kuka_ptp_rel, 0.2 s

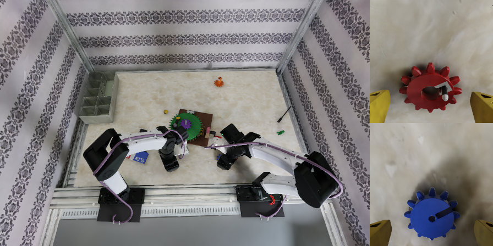R joints 37 69 32 -39 -6 -24, 163 -165 35, 12 23 -96, 87 -49 -1, 74. L joints -50 95 52 -48 1 16, 159 100 21, -1 1 -100, -93 -38 1, 74. Camera -177 22 957, 50 0 -87, -2 -100 -1

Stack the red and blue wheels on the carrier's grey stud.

R: PTP_REL {A1 0.17, A2 0.69, A3 -0.96, A4 1.73, A5 0.06, A6 0.21}
R: GRIP(74.9)
L: PTP_REL {A1 -0.01, A2 0.29, A3 -0.96, A4 1.27, A5 0.00, A6 -0.02}
L: GRIP(74.8)
